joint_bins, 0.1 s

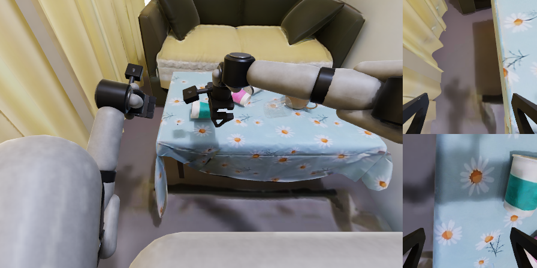R joints -60 18 -64 -90 -16 50 -66, 571 11 115, 20 10 -98, 97 13 21, 89. L joints -4 19 5 -130 6 80 -4, 589 274 134, 74 11 -66, -4 -98 -21, 89. Torso joints 320. Base. Camera 64 59 534, 70 0 -71, 0 -100 0

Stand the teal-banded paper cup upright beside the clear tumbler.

128 128 128 128 128 128 128 253 128 128 128 128 128 128 128 254 128 132 129 128
